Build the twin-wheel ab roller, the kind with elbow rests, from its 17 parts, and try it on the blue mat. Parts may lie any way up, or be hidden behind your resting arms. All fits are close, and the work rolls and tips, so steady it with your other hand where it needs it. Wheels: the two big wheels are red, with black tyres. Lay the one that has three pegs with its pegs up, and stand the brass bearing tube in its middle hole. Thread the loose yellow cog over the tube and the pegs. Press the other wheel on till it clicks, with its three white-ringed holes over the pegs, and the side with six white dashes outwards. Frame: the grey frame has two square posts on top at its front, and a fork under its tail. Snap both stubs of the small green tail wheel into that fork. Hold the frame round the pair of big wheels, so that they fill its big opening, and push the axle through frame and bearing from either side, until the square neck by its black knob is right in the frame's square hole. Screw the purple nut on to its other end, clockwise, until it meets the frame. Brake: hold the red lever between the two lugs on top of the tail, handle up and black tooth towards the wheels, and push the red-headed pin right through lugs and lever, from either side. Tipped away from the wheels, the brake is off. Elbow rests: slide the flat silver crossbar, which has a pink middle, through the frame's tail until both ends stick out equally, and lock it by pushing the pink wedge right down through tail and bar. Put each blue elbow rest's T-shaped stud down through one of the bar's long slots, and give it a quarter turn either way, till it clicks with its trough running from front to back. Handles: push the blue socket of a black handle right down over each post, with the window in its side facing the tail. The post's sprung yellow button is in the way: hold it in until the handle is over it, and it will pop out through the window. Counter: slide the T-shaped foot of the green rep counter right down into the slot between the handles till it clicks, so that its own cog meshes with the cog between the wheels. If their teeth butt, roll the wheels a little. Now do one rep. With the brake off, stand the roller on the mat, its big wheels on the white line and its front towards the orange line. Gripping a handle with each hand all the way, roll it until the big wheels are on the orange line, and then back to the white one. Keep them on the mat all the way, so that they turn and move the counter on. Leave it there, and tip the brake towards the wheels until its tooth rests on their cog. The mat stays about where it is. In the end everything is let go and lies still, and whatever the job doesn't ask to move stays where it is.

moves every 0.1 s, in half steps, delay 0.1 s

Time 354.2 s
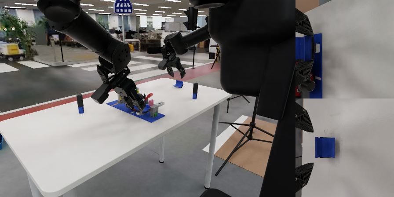C521 R553589588534586538425500566067e594500516 L490591450535586538428499569054e457487355

R513526510
R507514505
R504510505
R504512505
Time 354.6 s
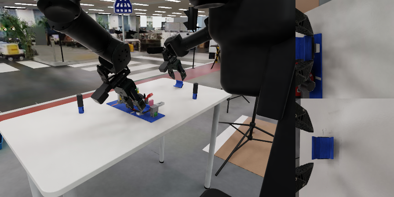C521 R555593590534586538425500567067e592502515 L490591450535586538428499569054e457487355

R505514503
R504512505
R504512505
R504512505
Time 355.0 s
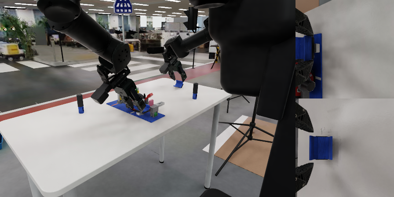C521 R556596591534586538425500566067e591503514 L490591450535586538428499569054e457487355

R502510503
R500504503500502500460
R498500501500500500460
R497498500500500500460
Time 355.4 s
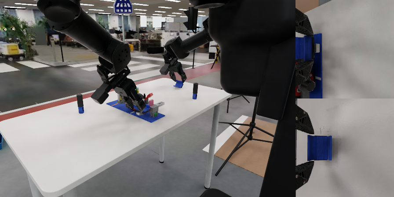C521 R557597592535586538426500567057e589504513 L490591450535586538428499569054e457487355

R499500498500500500460
R499500498500500500460
R499500498500500500460
hold
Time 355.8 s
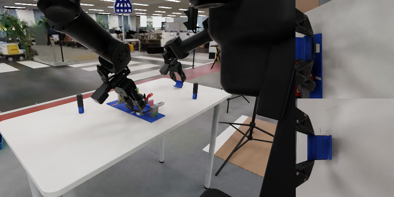C521 R556597592534586538426500567054e591503514 L490591450535586538428499569054e457487355

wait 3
R499466498498498507490
R498432494494494512490
R495430491492490525490
R490452477488486533490
R491470463485486535490
